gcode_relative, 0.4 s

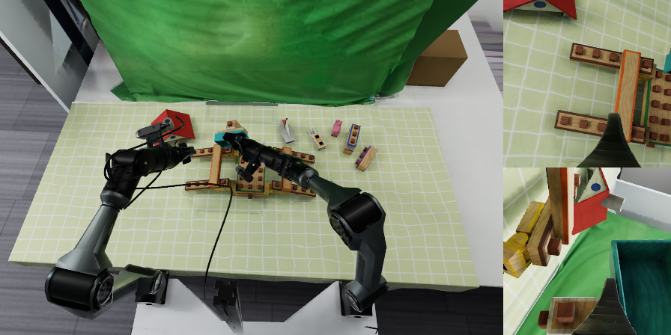R 416 87 176, 54 79 -28, -10 39 91, 52. L 326 217 230, 54 -25 -80, 15 -91 38, 49. Camera -83 -6 977, 45 3 -89, 5 -100 0

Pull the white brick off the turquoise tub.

T1 G91 G1 X-61.2 Y3.3 Z-8.8 A-6.3 B-5.1 C14.0 S11.3
T2 G91 G1 X17.0 Y-53.7 Z1.0 A-5.9 B5.0 C-2.2 S50.1
